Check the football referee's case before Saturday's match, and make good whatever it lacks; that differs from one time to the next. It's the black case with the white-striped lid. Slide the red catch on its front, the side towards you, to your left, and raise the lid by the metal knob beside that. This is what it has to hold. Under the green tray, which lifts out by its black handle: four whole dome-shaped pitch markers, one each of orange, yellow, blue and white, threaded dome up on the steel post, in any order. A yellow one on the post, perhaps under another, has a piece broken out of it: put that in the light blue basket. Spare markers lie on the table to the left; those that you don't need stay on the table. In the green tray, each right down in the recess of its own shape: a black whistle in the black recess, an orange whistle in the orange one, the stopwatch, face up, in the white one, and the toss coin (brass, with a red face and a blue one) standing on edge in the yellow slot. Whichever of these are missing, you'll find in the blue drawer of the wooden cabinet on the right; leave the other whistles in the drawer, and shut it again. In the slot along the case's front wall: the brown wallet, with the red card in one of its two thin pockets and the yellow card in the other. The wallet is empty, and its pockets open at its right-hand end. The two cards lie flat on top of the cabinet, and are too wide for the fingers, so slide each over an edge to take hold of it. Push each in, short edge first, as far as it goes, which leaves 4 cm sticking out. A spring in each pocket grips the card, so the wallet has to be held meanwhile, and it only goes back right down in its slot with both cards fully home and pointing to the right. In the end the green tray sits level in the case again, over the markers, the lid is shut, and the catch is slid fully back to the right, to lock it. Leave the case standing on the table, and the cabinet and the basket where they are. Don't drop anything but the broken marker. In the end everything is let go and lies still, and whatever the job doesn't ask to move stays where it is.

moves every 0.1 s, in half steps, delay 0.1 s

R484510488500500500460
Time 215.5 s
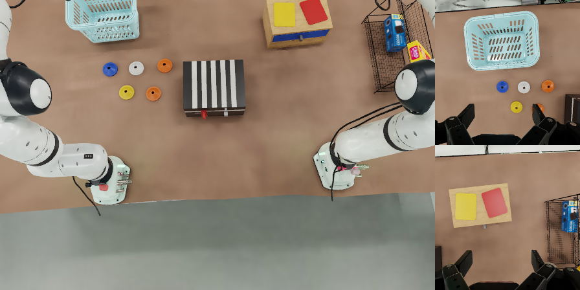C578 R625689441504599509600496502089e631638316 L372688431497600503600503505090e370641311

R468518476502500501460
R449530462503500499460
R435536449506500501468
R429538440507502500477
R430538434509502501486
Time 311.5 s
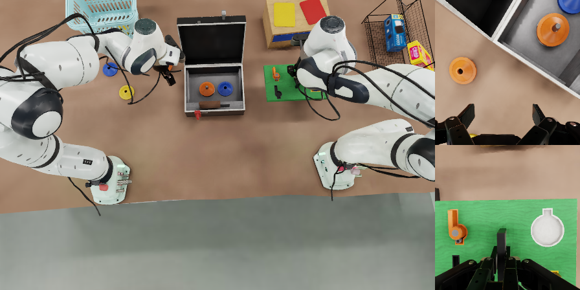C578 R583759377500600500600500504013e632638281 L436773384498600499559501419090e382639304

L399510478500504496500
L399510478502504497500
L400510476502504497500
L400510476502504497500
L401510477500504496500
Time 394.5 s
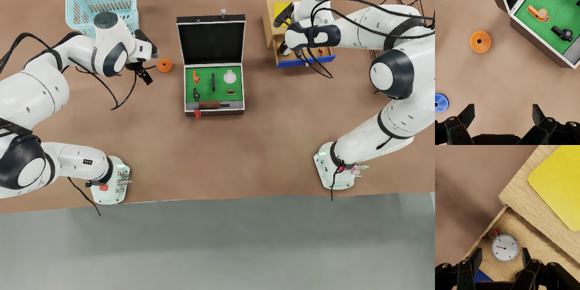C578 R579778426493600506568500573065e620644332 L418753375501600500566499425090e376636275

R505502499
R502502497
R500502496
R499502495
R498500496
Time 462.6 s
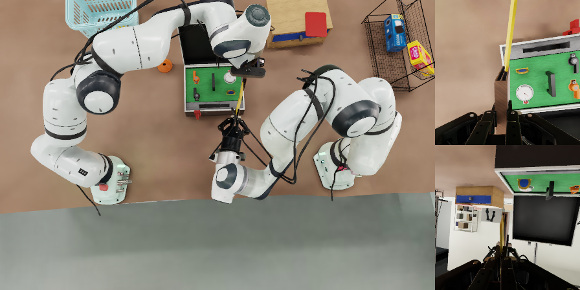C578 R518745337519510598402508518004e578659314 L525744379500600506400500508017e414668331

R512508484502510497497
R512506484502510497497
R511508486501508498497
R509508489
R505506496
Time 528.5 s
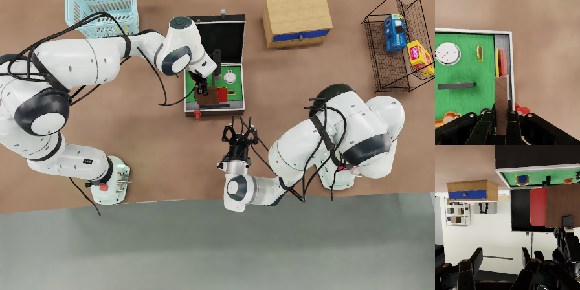C578 R522746331510500600400500510063e581655296 L485759361517596477501477403017e388643311

L514522497486502492490
L514520499486502492490
L517516499486502492490
L520508498489504491490
L523500497491504492490
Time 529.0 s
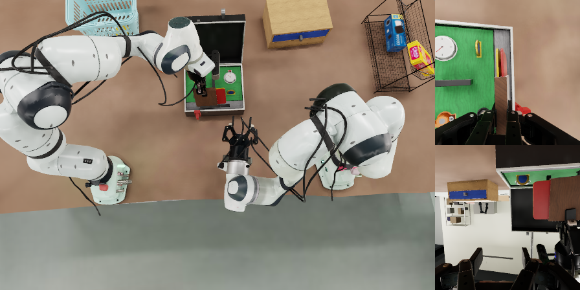C578 R522746331510500600400500510063e581655296 L484763361517595473502472404017e388644314

L523496497493504493490
L523494497493504493490
L521494496493504493490
L518496494494502494490
L513498494496502495490
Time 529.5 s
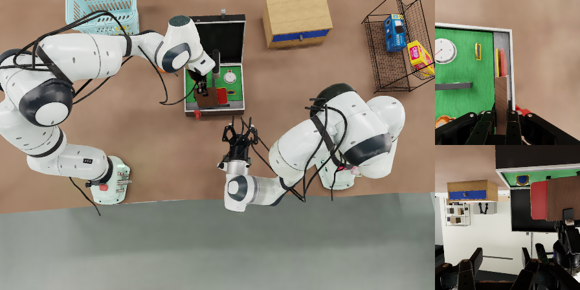C578 R522746331509500600400500509063e581655296 L485763361519594471501470404017e388645316

L509500494
L503500495
hold
hold
hold
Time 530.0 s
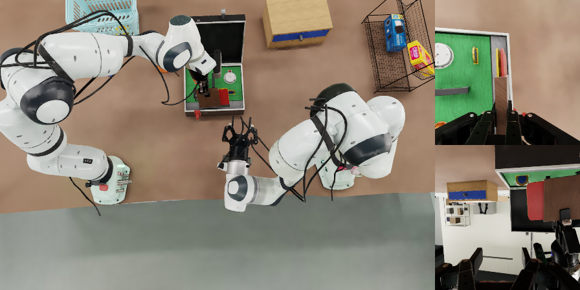C578 R522746331509500600400500509063e581655296 L487763360521593469499469405017e388646317

hold
hold
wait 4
L496504500501498498490
L493506500500498496490
L490510501501498494490
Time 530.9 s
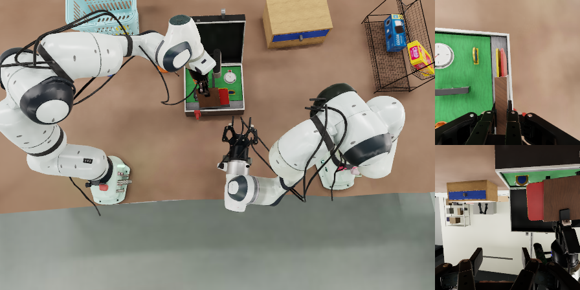C578 R522746331509500600400500509063e581655296 L487763361521593469499468405017e388645317

L487514502502498492490
L490514501504498493490
L493510500505498496490
L496512500505498499490
L497512501505498499490
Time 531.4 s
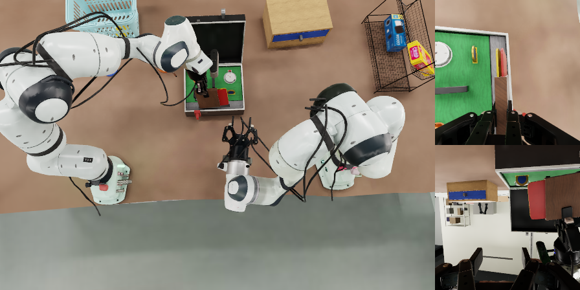C578 R522746331509500600400500509063e581655296 L486765360524591467498466406017e387645318

L499516502505498499490
L499520502505498499490
L500518504505498499490
L499518509505498499490
L501516514
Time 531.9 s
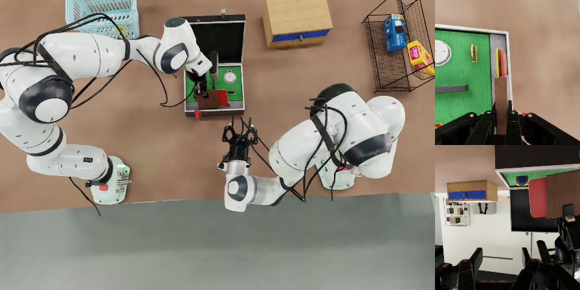C578 R522746331509500600400500509063e581655296 L485766360524591468499467406017e387645318

L500514519
L499514521
L500514523
L501516522505498499490
L503516518507500500490
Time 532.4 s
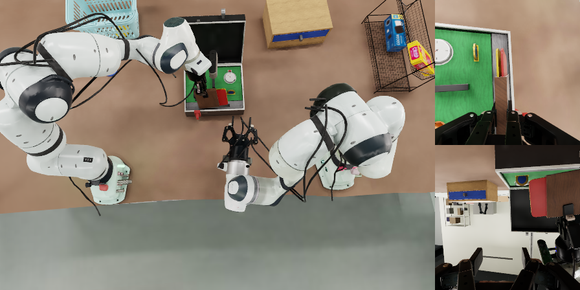C578 R522746331509500600400500509063e581655296 L485766361525591468499467406017e387646318

L503516514509500501490
L503516511509500501490
L502518508511500502490
L500520507511500502490
L500518504511500502490
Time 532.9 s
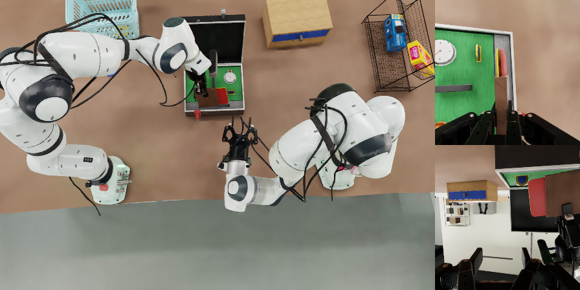C578 R522746331509500600400500509063e581655296 L485767362526592469500468405017e387646318

L500516504511500502490
L499514506509500501490
L499512506508500502490
L498510503512500503490
L498508499517500503490
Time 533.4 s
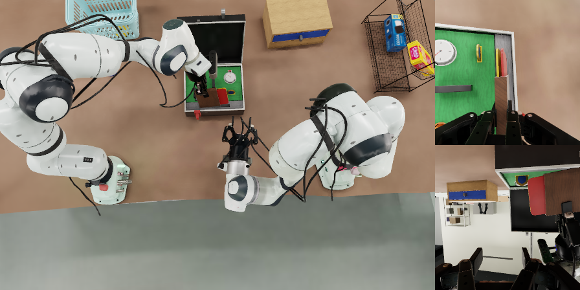C578 R522746331509500600400500509063e581655296 L485768362526592471500470405017e387646318

L499506495518498504490
L494502494518496504490
L490498496520494505490
L490496496520494505490
L490496494521494504490
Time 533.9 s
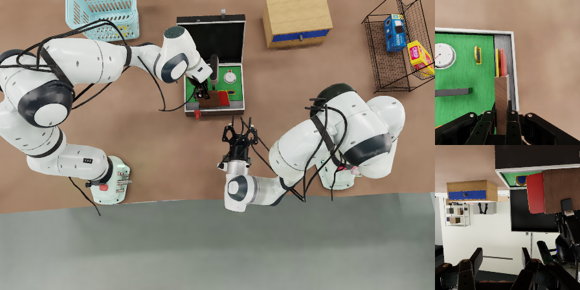C578 R522746331509500600400500509063e581655296 L486769360526594478498478403017e388644315

L490496494521492504490
L488496493521492504490
L489496491520492505490
L490494489520492505490
L490494489518492504490
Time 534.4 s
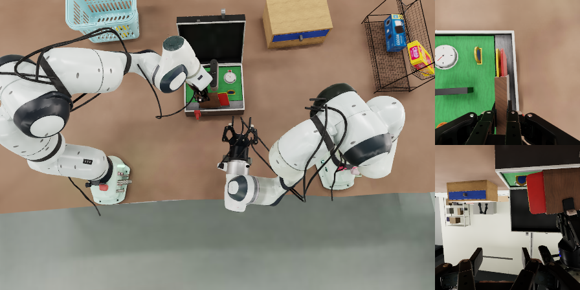C578 R522746331509500600400500509063e581655296 L486769358526596488500488401017e388642309

L491494488518492504490
L492494486517492503490
L491494485513494506490
L489494487512494507490
L488494488509494508490
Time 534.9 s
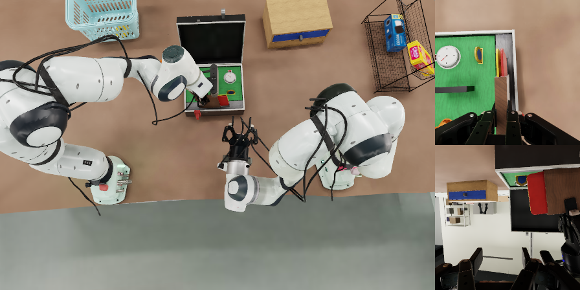C578 R522746331509500600400500509063e581655296 L486769357525597497501497400017e388640304

L487496490506494509490
L488498493503494507490
L490500494501494505490
L491502495501494505490
L491506495501494505490
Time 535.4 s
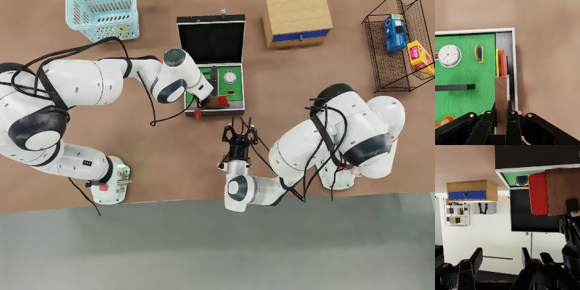C578 R522746331509500600400500509063e581655296 L485768356523597500501499400017e388640302

L494508494500494504490
L496512495500496504490
L496516495500496504490
L498518496
L498518496
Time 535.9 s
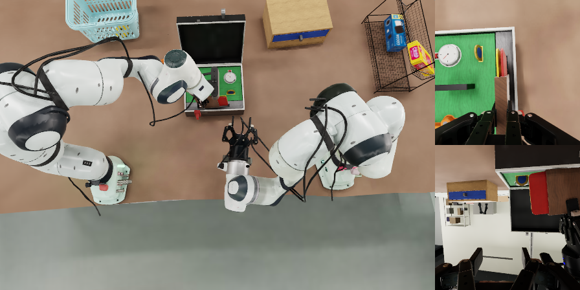C578 R522746331509500600400500509063e581655296 L485769356522598501501500400017e388640302

L498518496499494502490
L497516498499494502490
L497516498
L498514496
L498514496
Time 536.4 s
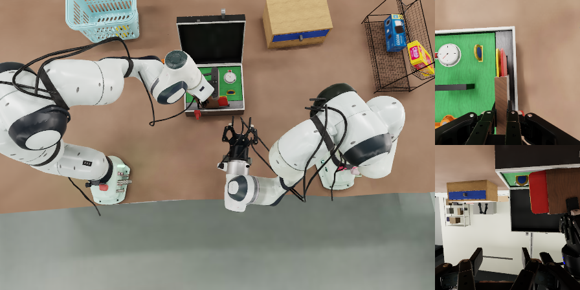C578 R522746331509500600400500509063e581655296 L485769356522598501502501400017e389640302

L495512497
L495510497
L495508497
L495506497
L496504495
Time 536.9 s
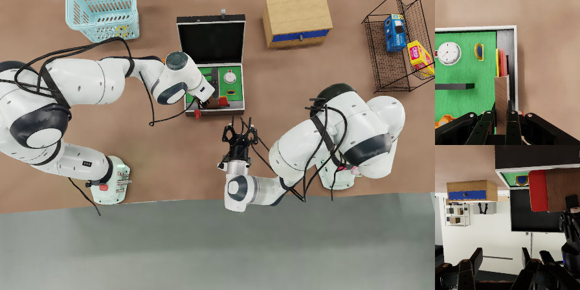C578 R522746331509500600400500509063e581655296 L486770356522598501504501400017e389640303

L496504495
L496502495
L495502497
L495502497
L495502497
L495502497
L495502497
L495502497
L498502496498500503490
L499502497499500506490
L502502497498500508490
L504500498496500510490
L505500499495500511490
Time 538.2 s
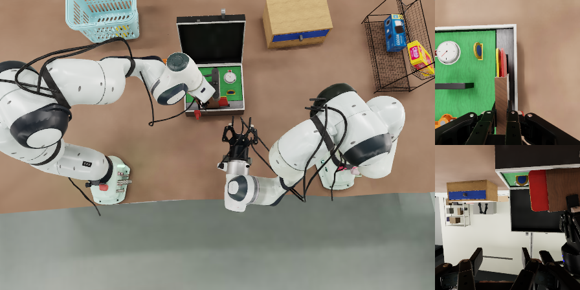C578 R522746331509500600400500509063e581655296 L485771356520598502504501400017e389640304

L509500501495500511490
L511500502495500511490
L515500502495500511490
L515498502495500511490
L517498503496500510490
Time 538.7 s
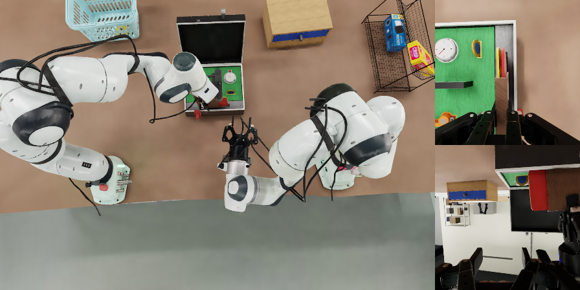C578 R522746331509500600400500509063e581655296 L486771355514599502504501400017e390641305

L515496502496500507490
L515496502
L512502503
L512506503
L512508503
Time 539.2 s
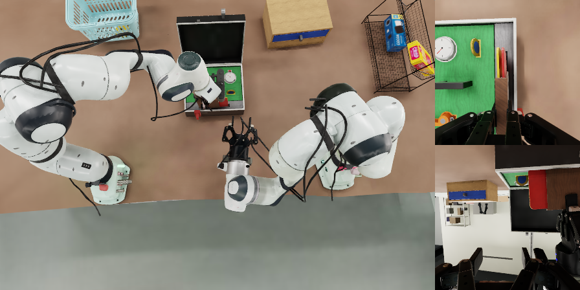C578 R522746331509500600400500509063e581655296 L486771355511599501504501400017e391642307

L512514503
L512518503
L512516503
L513512501
L515506502
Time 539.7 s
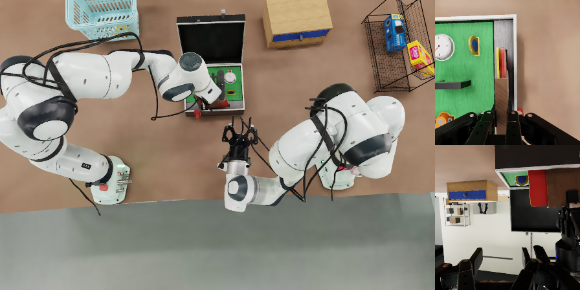C578 R522746331509500600400500509063e581655296 L486773355510600501504500400017e391643308

L515504502
L515502502
L515502502
L515502502
L515500502
L513500501
L513500501
L513498501
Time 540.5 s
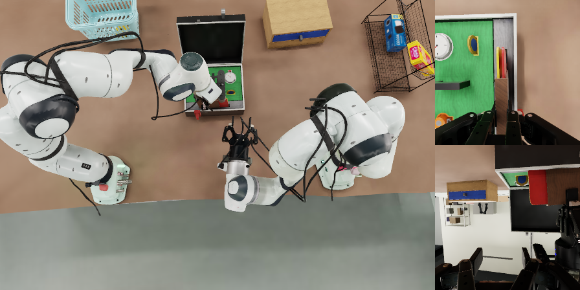C578 R522746331509500600400500509063e581655296 L486774355509600500504500400017e392643310

L513498501
L513498501
L513496501
L512496500
L512494500
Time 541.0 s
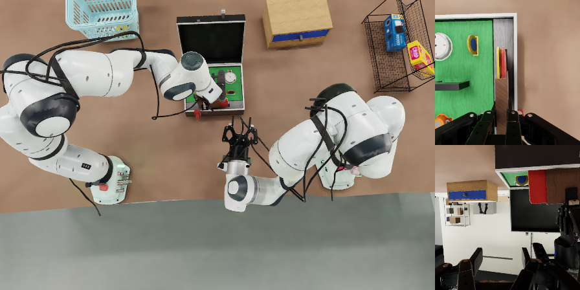C578 R522746331509500600400500509063e581655296 L486775356509600499504499400017e392643310

L512492500
L510490499
L510490499
L509500501
L509508501
L509518501
L509526501
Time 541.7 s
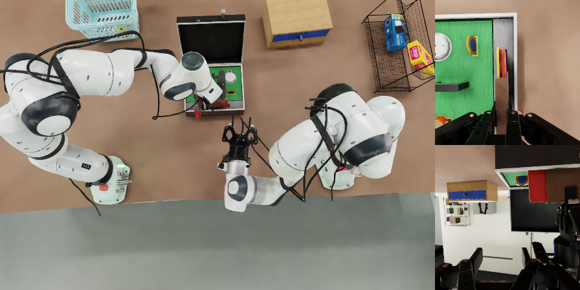C578 R522746331509500600400500509063e581655296 L486775356509600499504499400017e392644311

L509524501
L506528501
L504526500
L502526501
L500526500
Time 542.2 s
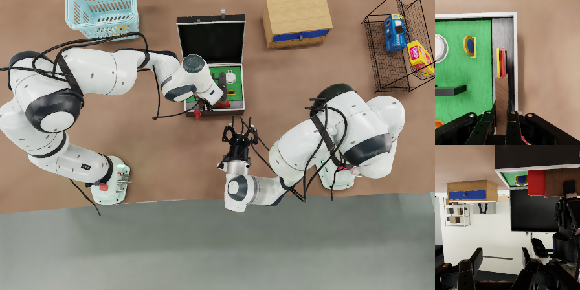C578 R522746331509500600400500509063e581655296 L487779356510600500504500400017e393645314

L500526500
L497526501
L497520501
L496514500
L496510500
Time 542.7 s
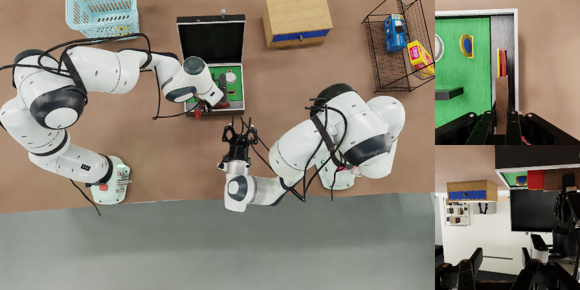C578 R522746331509500600400500509063e581655296 L488782356510599500504499400017e394647316

L496506500
L496506500
L496506500
L496506500
L496504500
L496504500
L496502500
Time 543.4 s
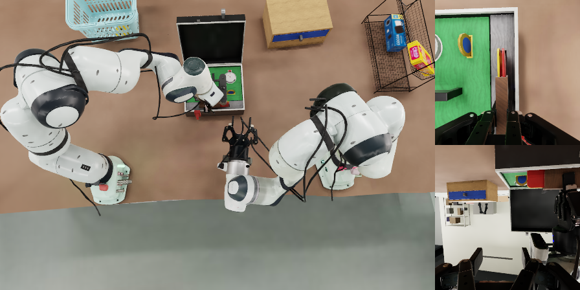C578 R522746331509500600400500509063e581655296 L488783356511599500504499400017e395647316

L496500500
L496500500
L496498500
L496498500
L496498500
L496498500
L496498500
L496498500500500500514
L496498500500500500507
L496498500500500500507
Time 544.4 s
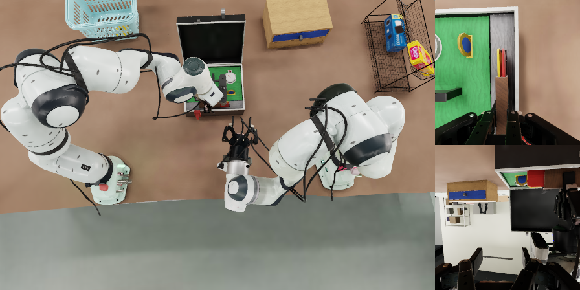C578 R522746331509500600400500509063e581655296 L488783355511599500504499400020e395647317

L496496502
L498494508
L497494505
L497494505
L497494505
L497494505
L497494505
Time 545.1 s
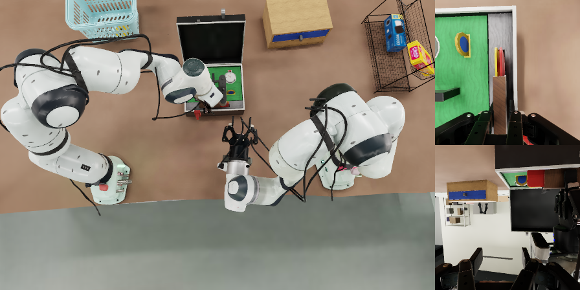C578 R522746331509500600400500509063e581655296 L488784355511599500504499400024e395647316

L496496502
hold
hold
hold
R521500496500500500526 L498480496
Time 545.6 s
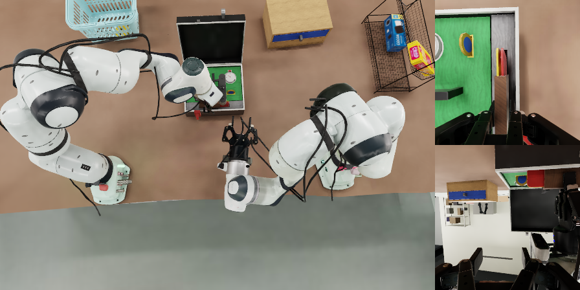C578 R522746331509500600400500509063e582655296 L488783356511599500504500400024e394647316

R540502492500500500526 L498458499
R564502487500500500524 L500430504503494499517
R583500483499498502515 L502408513505488499517
R572500485500498504506 L501420514505488499515
R578498484 L504428521507476497506
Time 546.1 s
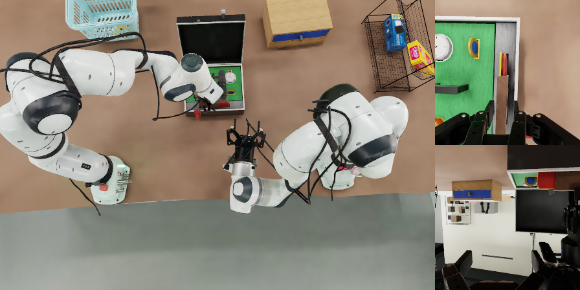C578 R529746329510499600401502510090e584653295 L488775356512599501509499400038e392644311

R584500486499498506500 L507440527508464495500
R594504485499498506500 L509444531509454494500
R598506482499498506500 L511444532509448494500
R600506482496498507500 L513442536510446492500
R600506482496498507500 L514440539510444492500
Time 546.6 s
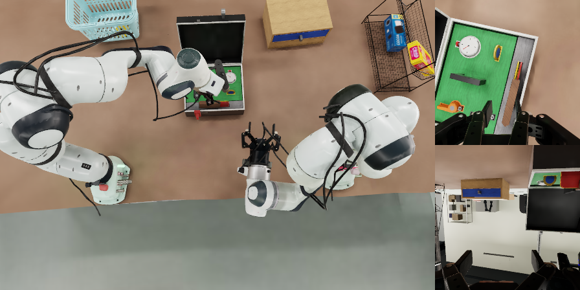C578 R544746326510498599401503510089e590649293 L489763359514599508533503406041e390640303

R599504483496498507500 L517438541511444493500
R599504483498496508500 L518438544511444493500
R588504486498496508500 L519438546513446494500
R578504487498496508500 L519438549513446494500
R554504493496498507500 L521436557513446494500
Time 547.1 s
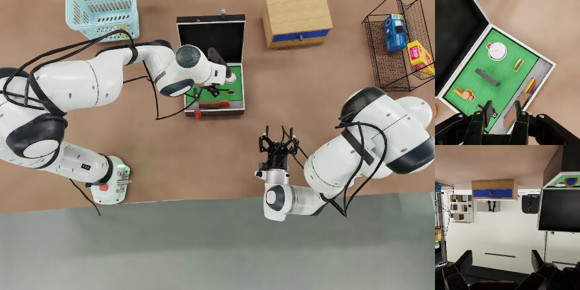C578 R561746322509498600401503510089e597645290 L491753365515597518563505423041e389639298

R533504496496498507500 L523434566512444491500
R516504500496500507500 L525434578511448493500
R509506501496500507500 L527436587511450493500
R507508500496500507500 L530442593509456494500
R507508497496500507500 L534450598509460494500
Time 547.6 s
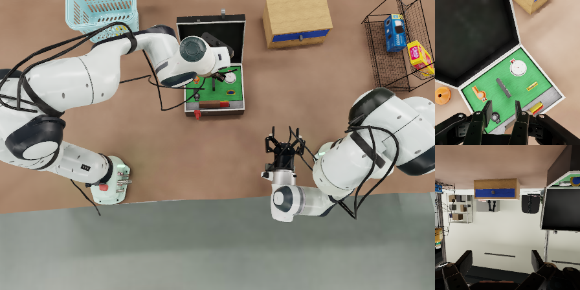C578 R565746322508498600400502509089e601643289 L492741375511595529585506448041e388639297

R505506499497500505500 L539458601506464494500
R505504499 L541464605506466494500
L543468606504468493500
L544468609505468496500
L543468610505468496500
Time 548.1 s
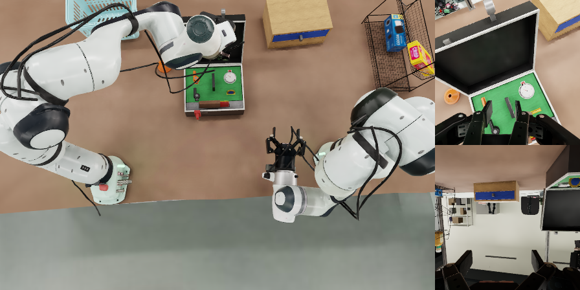C578 R566747321508500600400500508089e602643289 L494730390507593536595505469041e391641304

L543468610505468496500
L543470613506468494500
L543470613506466494500
L542472615508466495500
L542474612507468497500
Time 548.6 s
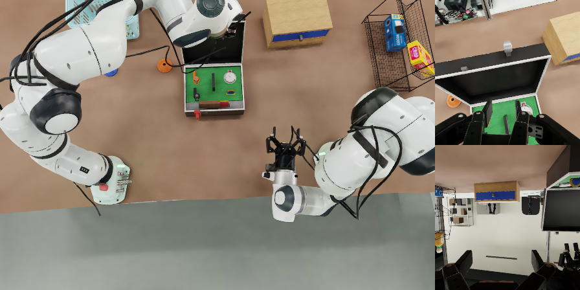C578 R566747322509500600400500509089e602643289 L498721405503592539599502488041e396646313

L538488591505476499500
L534502586505482499500
L529514583504486500500
L524518580504488500500
L521520576504490500500
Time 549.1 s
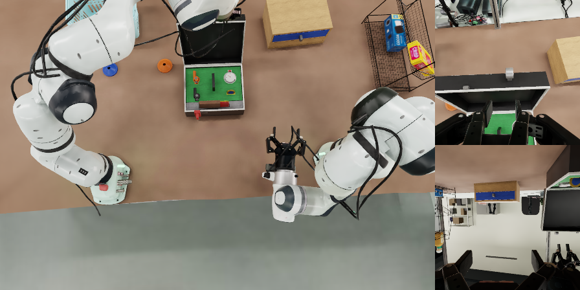C578 R566747322509500600400500509089e602643289 L500716417500592540600500501041e401652321

L519520561504492500500
L519522554505494503500
L515524549505496503500
L515524549505498503500
L513526548505498503500
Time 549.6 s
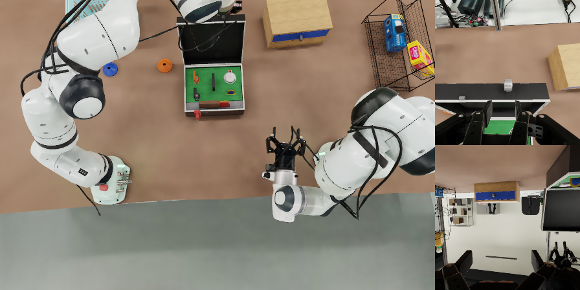C578 R566747322509500600400500509089e602643289 L501716423500592540600499504041e404656325

L510526548505498503500
L510526548506500506500
L511524544506500506500
L511522540506500506500
L512520533506502506500
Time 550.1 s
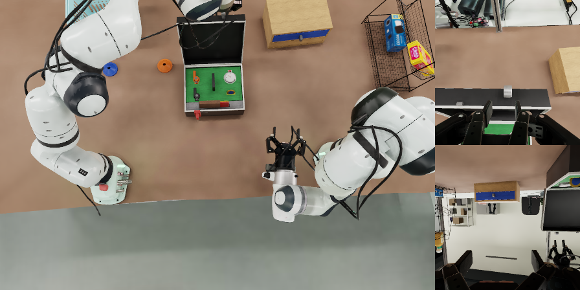C578 R566747322509500600400500509089e602643289 L501717426500592540600498505041e405658327

L510520530506502506500
L508520529506502506500
L508520529504502505500
L509518527
L509510520
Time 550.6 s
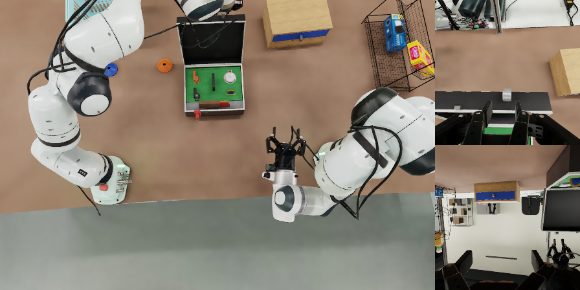C578 R566747322509500600400500509089e602643289 L502719428498591541600500505041e407660328

L506502513
L501496505
L499492502
L497492498
L498496496
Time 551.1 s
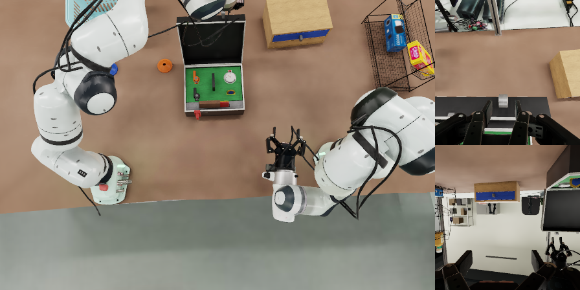C578 R566747322509500600400500509089e602643289 L503720431498591542600500504041e409663329

L496500495
L496502495
L496502495
L496502495
L496502495
L496502495
L496512500
L496522507
L497532512
L497538520
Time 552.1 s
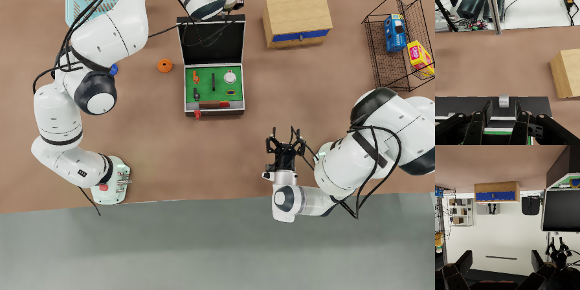C578 R566747322509500600400500509089e602643289 L503721430497591541600501504041e409663329

L503540523
L507542527
L509532524503500495460
L509520520503500495460
L509510515505500496462
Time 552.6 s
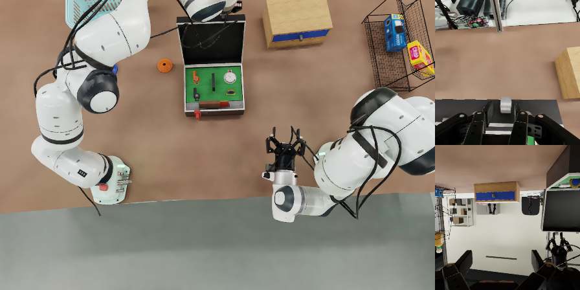C578 R566747322509500600400500509089e602643289 L501727432496591540600502505034e409664331

L509504512505500496471
L503502511504500498480
L500502512504498498483
L500502512504498498483
L500502512504498498483
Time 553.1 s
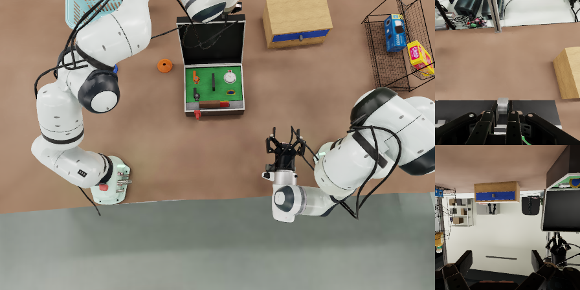C578 R566747322509500600400500509089e602643289 L502728433497591541600501504018e409665331

L501502510
L500500507
L500500504
hold
L503492480
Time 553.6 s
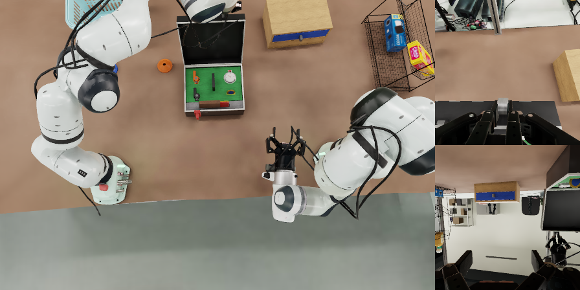C578 R566747322509500600400500509089e602643289 L502728434498591542600501504018e409664331

L502484462
L503478434
L505470407
L505468384
L507468370
L508474364
